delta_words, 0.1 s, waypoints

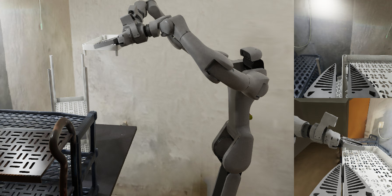R -105 330 1743, -21 37 -90, -98 0 22, 3. L -227 329 1624, -93 31 21, 22 0 98, 35. Base. Camera 969, 0 34 94, 100 0 0

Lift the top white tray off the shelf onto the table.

R down 1 near 1 tipaway 0 close 3 L right 19 up 26 near 1 cw 1 open 1 B500500500
